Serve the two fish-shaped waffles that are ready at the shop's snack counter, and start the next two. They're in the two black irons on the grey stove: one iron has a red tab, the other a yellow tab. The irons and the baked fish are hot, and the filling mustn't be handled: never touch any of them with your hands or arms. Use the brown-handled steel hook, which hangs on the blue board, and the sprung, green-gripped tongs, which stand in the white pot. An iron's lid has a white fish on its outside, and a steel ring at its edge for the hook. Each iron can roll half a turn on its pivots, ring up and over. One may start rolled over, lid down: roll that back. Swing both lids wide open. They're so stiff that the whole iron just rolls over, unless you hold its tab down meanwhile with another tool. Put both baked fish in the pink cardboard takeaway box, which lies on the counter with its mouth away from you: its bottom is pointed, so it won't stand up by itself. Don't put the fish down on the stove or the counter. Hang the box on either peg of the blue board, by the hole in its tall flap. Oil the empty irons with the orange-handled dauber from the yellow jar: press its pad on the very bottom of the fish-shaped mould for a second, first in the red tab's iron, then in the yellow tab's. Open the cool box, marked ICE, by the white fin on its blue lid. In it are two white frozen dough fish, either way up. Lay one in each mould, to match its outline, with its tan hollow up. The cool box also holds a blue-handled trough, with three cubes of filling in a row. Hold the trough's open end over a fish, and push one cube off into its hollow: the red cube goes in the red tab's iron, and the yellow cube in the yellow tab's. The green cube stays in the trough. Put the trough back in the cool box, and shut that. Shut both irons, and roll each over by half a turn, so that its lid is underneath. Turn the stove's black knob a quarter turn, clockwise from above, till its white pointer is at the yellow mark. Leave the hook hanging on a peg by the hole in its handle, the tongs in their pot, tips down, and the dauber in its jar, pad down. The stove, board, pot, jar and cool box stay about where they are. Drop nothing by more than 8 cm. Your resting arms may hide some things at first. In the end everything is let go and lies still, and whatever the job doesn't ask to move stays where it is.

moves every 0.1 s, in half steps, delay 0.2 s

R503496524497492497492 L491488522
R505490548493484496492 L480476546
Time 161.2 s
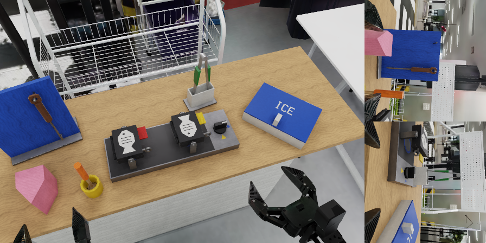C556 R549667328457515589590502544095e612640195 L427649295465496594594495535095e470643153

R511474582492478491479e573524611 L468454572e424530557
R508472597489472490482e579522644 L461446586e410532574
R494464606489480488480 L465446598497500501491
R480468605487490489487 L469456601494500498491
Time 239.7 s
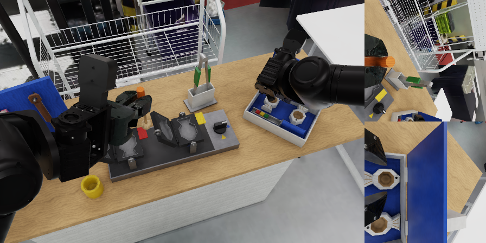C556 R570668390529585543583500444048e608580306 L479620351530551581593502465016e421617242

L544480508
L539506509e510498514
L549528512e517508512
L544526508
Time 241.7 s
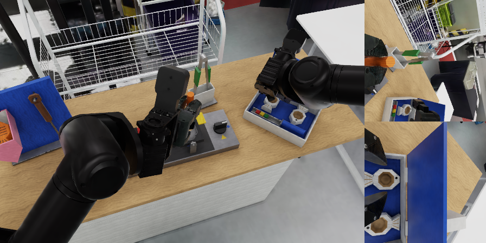C556 R570668390529585543583500444048e608580306 L504634357529551581594502465016e435624250

L502496501
L502496501
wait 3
R503518503 L500512500
R504532506501498498500 L502524501
R506536502 L501532498
R504530499 L498522499
R504524501 L496514501
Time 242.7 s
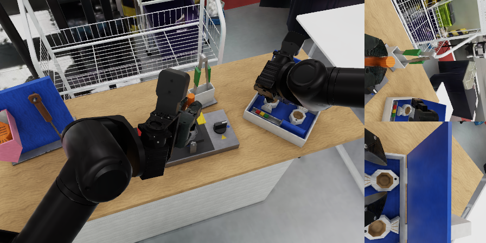C556 R570672391529585544583500445048e607582307 L505637357529551581594502465016e435625249

R504522501 L497510501
R504520501 L498510499501500498490
R502516501 L498510499
R503510499502502501460e505514497 L496514499
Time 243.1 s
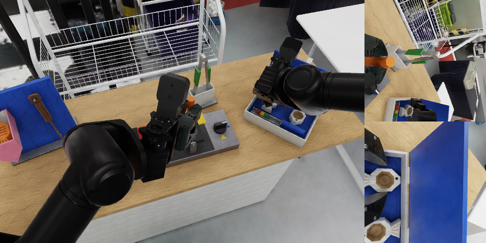C556 R570676391529585544583500445048e606584307 L505639357530550581594501465016e435626248

R503506499502500501460e507512498 L498514499
R502508494497500501460 L496514499
R502508494498500499460 L497512497
R502508494498500499460 L497512497
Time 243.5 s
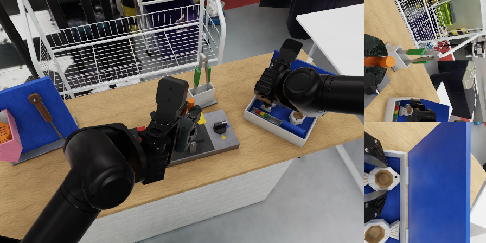C556 R571676392529584545583501445041e606585307 L505640357530549582594501465016e434627247

R502508494 L497512497
R502508494 L497512497
R502508494 L497512497
R502508494 L497512497
R502508494 L497510497
R502508494 L497510497
R502508494 L497510497
R502508494 L497512497
R502508494 L497512497
R502508494 L497510497
R502508494 L497510497
R502508494 L497510497
R502508494 L497512497
R502508494 L497512497
R502508494 L497510497
R502508494 L497510497
R501504498 L497506497
R500500500500500500490 L497502497
R500500500500500500514 L499492497
R500502500500500500508 L498484499
